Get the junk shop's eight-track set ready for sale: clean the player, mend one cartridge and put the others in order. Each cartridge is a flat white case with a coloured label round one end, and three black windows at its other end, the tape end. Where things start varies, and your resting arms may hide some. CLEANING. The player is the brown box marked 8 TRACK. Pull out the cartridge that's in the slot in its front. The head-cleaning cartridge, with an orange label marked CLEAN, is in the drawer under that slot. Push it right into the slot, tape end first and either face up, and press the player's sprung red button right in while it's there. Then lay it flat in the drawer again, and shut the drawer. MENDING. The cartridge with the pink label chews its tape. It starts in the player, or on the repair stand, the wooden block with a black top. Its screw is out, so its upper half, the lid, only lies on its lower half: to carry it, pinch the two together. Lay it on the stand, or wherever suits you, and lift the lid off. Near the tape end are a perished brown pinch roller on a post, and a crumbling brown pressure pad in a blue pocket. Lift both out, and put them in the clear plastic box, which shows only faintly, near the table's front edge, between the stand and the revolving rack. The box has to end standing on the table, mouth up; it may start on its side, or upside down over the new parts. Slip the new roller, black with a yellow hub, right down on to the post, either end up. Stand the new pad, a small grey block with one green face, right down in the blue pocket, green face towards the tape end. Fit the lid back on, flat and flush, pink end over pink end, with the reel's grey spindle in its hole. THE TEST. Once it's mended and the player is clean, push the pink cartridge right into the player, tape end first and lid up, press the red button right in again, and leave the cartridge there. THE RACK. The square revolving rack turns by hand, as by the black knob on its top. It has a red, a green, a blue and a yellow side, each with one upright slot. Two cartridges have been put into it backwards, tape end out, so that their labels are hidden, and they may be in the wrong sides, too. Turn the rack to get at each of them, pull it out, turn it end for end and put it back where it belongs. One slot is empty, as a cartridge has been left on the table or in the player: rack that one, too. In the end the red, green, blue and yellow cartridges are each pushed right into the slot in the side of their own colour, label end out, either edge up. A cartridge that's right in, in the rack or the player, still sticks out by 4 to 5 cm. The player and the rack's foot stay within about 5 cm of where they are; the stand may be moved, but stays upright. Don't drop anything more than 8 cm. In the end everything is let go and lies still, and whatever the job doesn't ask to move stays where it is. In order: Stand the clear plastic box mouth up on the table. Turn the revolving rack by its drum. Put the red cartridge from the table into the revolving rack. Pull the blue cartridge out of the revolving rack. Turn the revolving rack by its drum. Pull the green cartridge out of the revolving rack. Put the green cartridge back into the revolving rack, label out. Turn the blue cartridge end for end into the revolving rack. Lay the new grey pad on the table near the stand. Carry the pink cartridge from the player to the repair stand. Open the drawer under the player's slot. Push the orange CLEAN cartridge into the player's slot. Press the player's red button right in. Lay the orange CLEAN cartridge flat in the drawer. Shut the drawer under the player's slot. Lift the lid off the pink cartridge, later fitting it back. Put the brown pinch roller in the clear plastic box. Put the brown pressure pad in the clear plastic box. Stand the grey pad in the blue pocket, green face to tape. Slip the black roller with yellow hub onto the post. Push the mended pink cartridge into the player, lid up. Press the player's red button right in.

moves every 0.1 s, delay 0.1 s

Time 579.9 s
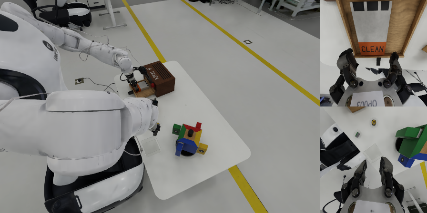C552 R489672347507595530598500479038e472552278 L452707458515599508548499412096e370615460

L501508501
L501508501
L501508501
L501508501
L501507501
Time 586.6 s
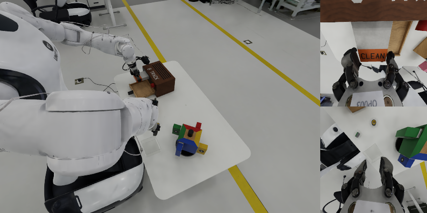C552 R489672347507595530598500479038e472552278 L458693468516598507547498412077e372608464

L507500504
L506500503
L505499503
L506499503
L507500504
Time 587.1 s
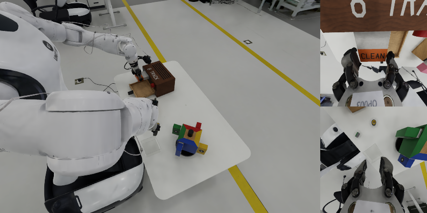C552 R489672347507595530598500479038e472552278 L461692470516599506547498412077e375608463

L506500503
L506500504
L506500504
L507499504
L506500503
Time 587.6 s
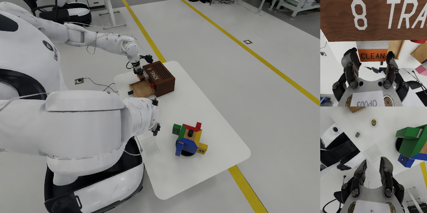C552 R489672347507595530598500479038e472552278 L464693472516599506547498412077e378608462

L506500503
L507500504
L507499504
L506499503
L505500503
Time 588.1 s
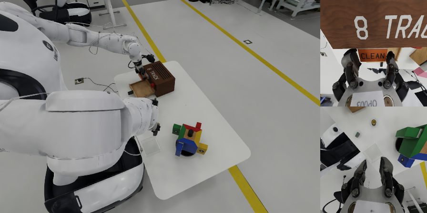C552 R489672347507595530598500479038e472552278 L467693473516599506547498412077e382608461

L505500503
L504500503
L504500502
L504499502
L500500500500500500490
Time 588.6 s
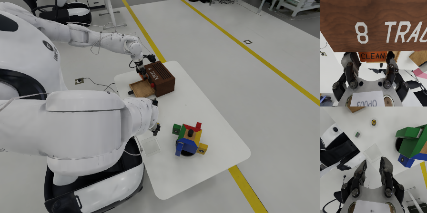C552 R489672347507595530598500479038e472552278 L468693474515599505548498412077e384608460

hold
hold
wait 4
L500500501500500500517
L500500501500500500517
L500500501500500500513
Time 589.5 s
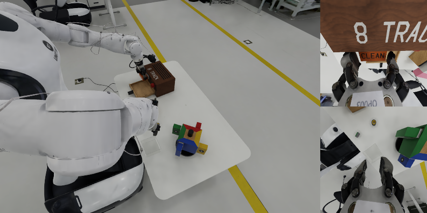C552 R489672347507595530598500479038e472552278 L468693474515599505547498412086e384608460

hold
hold
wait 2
L492493495
L485486490501500499500
L492475481505500490480
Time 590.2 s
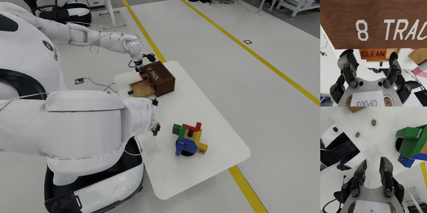C552 R489672347507595530598500479038e472552278 L466690473516598507548498412093e379608462

L504465475510500482480
L510466468512502478465
L513472464513502477476
L512488463513501477464
L512500463512501476475
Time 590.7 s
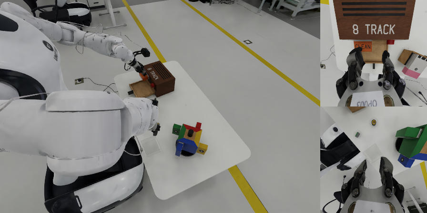C552 R489672347507595530598500479038e472552278 L472674462549583527548500412048e365610464

L510520465511501477466
L510532468512501478477
L507545477511500480480e488547445
L507551484510499481492e494544438
L501547494507497487500
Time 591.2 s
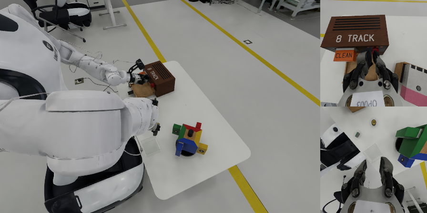C552 R489672347507595530598500479038e472552278 L481683449580543542546500411000e359628447

L500537498505498491500
L501518501503499495500
L498510500
hold
hold
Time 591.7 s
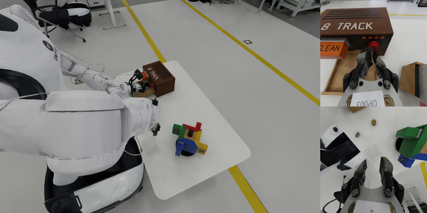C552 R489672347507595530598500479038e472552278 L482694448584531546548500412000e361635434

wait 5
L502501500
L505501502499500501500
L506500502
L506498503
L505500502
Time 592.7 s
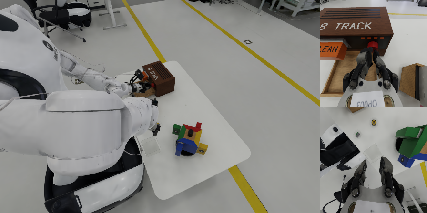C552 R489672347507595530598500479038e472552278 L483695449583532545548500412000e362635433

L505499502
L504499502
L504499503
L505499503
L505499503
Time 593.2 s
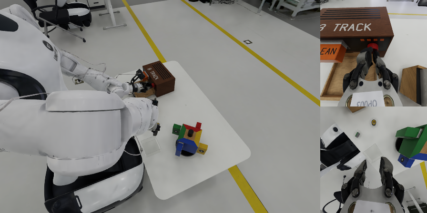C552 R489672347507595530598500479038e472552278 L485695449583532545548500412000e364635433

L505499503
L504498502
L503498502
L502498502
L502498501
L502498501
L502498501
L501498501
L501498501
L491497497500500500514
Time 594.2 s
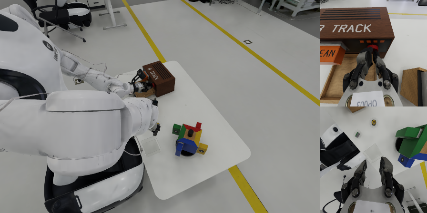C552 R489672347507595530598500479038e472552278 L486695450583532545548500412000e364635434

L482496493500500501506
L469490499497501506519
L461483506494501511515
L459475515493501513534
L460472516492501514525
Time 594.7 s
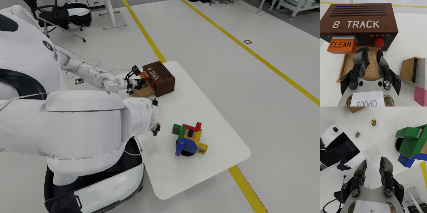C552 R489672347507595530598500479038e472552278 L473690451579544543548500412025e353630442

L467474521494500513536
L474478521494501512525e481473525
L484487515496501508514e487485512
L492493519496500509525
L494499523493500513523
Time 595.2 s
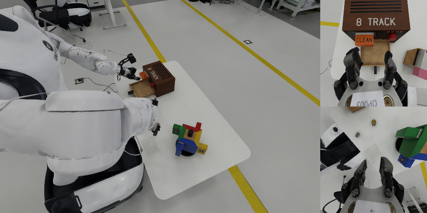C552 R489672347507595530598500479038e472552278 L460681460567565536547499412072e344618457

L505499528495499511521
L510504523497499508510
L510508514497500507505
L508508511497500506500
L505504506498500503500
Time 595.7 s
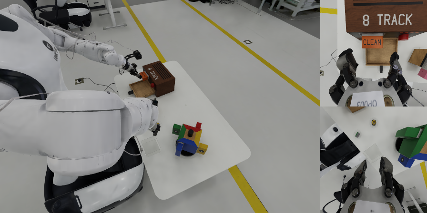C552 R489672347507595530598500479038e472552278 L462683470555578530548500412097e350614461

L504504503
L504507501499500502500
L504507502499500503500
L505505503499500502500
L504505503499500502500
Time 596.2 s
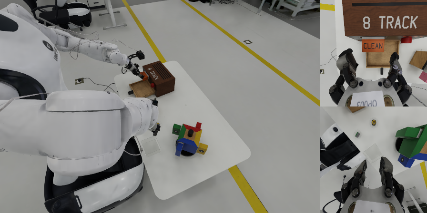C552 R489672347507595530598500479038e472552278 L465685472552581528548500412097e355615461

L503506502499500503500
L503505501
L502503500
hold
hold
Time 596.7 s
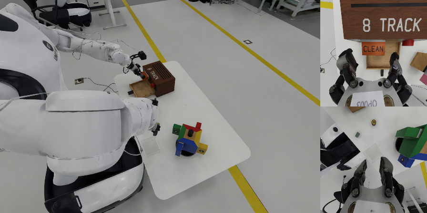C552 R489672347507595530598500479038e472552278 L466687473550582527548500412097e358616460

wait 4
L503506502
L507510504
L507510504
L505505503
L504505502
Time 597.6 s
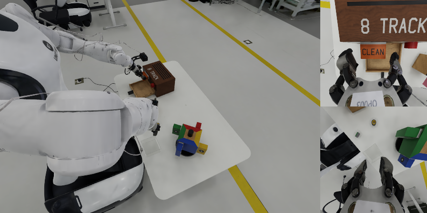C552 R489672347507595530598500479038e472552278 L468690474550582527548500412097e360617459

L504505502
L504506502
L505505503500501500500
L505505503
L503503503
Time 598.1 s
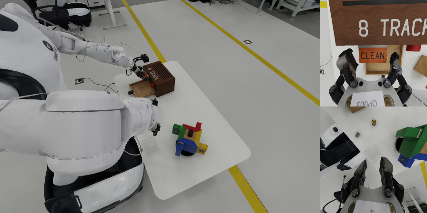C552 R489672347507595530598500479038e472552278 L470693475550583527547500412097e362618458

L501501501500500499466
L501500500500500499465
L499500500500500500478
L499501500500500500485
L499501500500499500485
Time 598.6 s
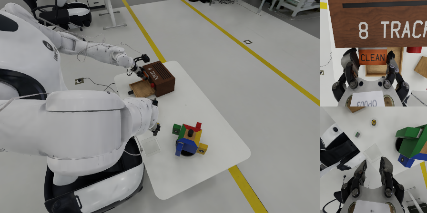C552 R489672347507595530598500479038e472552278 L471694475550582527547500412079e363618458

L499501500500499500485
L498500500
L498500499
L498501499
hold
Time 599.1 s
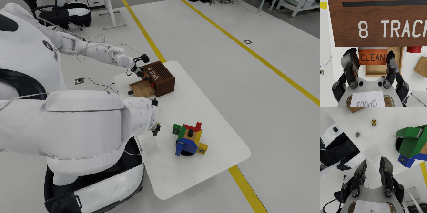C552 R489672347507595530598500479038e472552278 L470694475550582527547500412079e362619458

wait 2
L496500499
L494500498
L494500498
L494500497
L493500497
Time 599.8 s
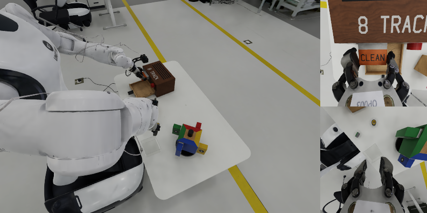C552 R489672347507595530598500479038e472552278 L468694474550582527547500412079e361618458

L494500497
L494500498
L494500497
L494500498
L494500498
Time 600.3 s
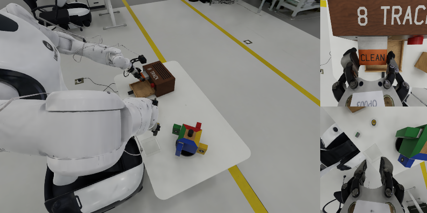C552 R489672347507595530598500479038e472552278 L465694472550582527547500412079e358618458

L493500497
L494500497
L494499498
L494499498
L495499498
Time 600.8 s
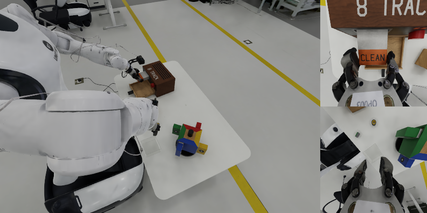C552 R489672347507595530598500479038e472552278 L462694470550582527547500412079e355618459

L495499498
L495499497
L495499498
L495498498
L494498498
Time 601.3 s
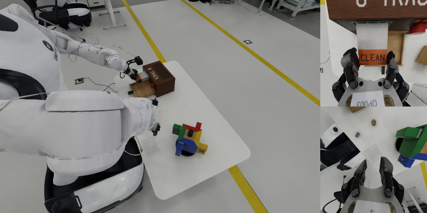C552 R489672347507595530598500479038e472552278 L459694469550582527547500412079e353617459

L495498498
L496498498
L496498498
L496498499
L496498499
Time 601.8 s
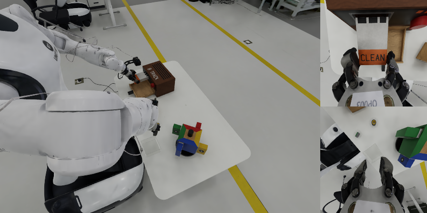C552 R489672347507595530598500479038e472552278 L456694467550583526547500412079e350616459

L496497499
L496497498
L499497500
L501498501
L502497502
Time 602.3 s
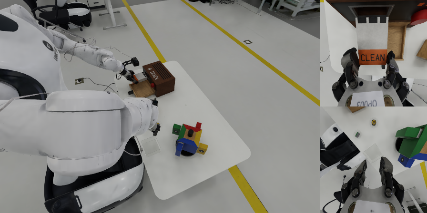C552 R489672347507595530598500479038e472552278 L454694466550583527547500412079e348616459

L502497502
L502498502
L502498501
L501498501
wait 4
L494498492
L488497483
L490504472
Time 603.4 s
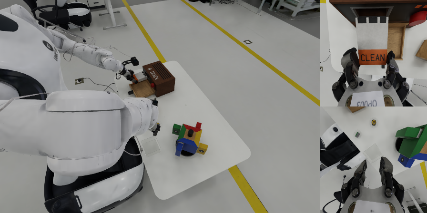C552 R489672347507595530598500479038e472552278 L453693464550582527548500412079e347616459

L495510467
L498509472
L507511487
L514514499
L516513500
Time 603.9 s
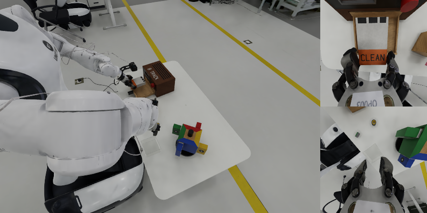C552 R489672347507595530598500479038e472552278 L452697455550582527548500412079e347619456

L514510500e510512489
L511508500e507510490
L507507500
L505507501
L507504501
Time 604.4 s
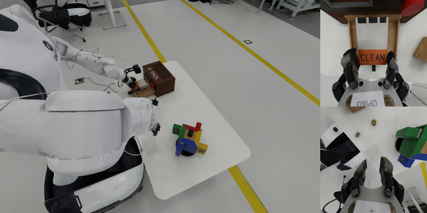C552 R489672347507595530598500479038e472552278 L457702456550582527548500412079e352623452

L507504501
L507504501
L506504501
L504502500
L502501499
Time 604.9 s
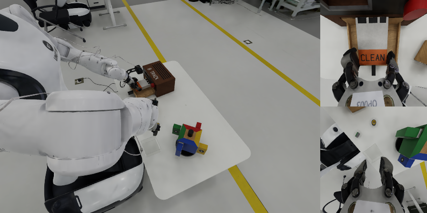C552 R489672347507595530598500479038e472552278 L460704457550582527548500412079e354624451

L502500498
L502500498
L502500498
L501500498
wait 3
L501505499498500502490
L501509500498501503490
L500510501499500503490
